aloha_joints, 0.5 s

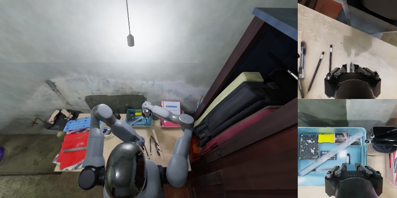R joints 17 68 -68 78 156 -32 70, 570 -64 101, 18 0 -98, 0 -100 0, 25. L joints 142 84 -77 -122 -33 31 35, 205 -3 55, -7 -2 -100, -41 91 0, 19. Camera -62 -65 1238, 62 -2 -79, 0 -100 2
[2.481, 1.467, -1.347, -2.126, -0.575, 0.548, 0.609, 0.19, 0.288, 1.184, -1.187, 1.368, 2.729, -0.551, 1.224, 0.24]

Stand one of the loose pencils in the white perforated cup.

[2.568, 1.575, -1.430, -2.003, -0.526, 0.561, 0.698, 0.18, 0.290, 1.183, -1.189, 1.369, 2.731, -0.550, 1.224, 0.25]
